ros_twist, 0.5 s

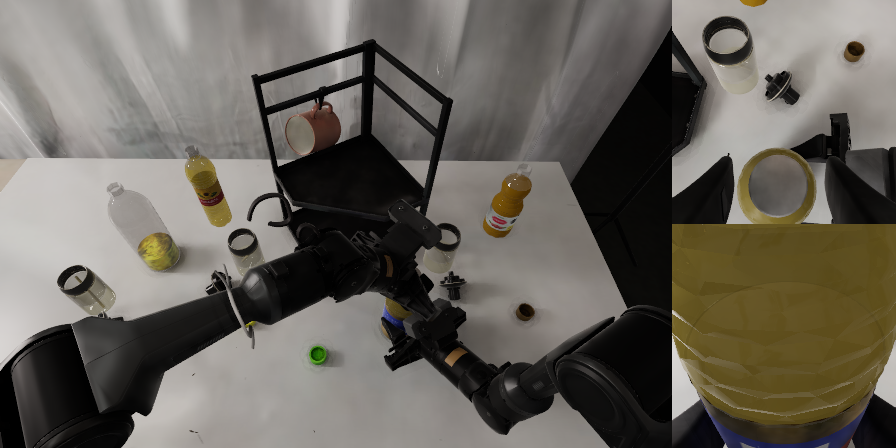R 307 -87 60, 75 53 -41, 57 -82 -1, 64. L 310 -89 197, 39 -51 -77, -78 -62 1, 54. Camera 2 1 717, 62 5 -79, 5 -100 -3

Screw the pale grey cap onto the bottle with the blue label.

right_twist: {linear: {x: 0.000, y: 0.002, z: 0.000}, angular: {x: 0.00, y: 0.00, z: 0.02}}
right_gripper: {position: 0.024}
left_twist: {linear: {x: 0.001, y: 0.000, z: 0.001}, angular: {x: 0.00, y: -0.01, z: 0.00}}
left_gripper: {position: 0.042}
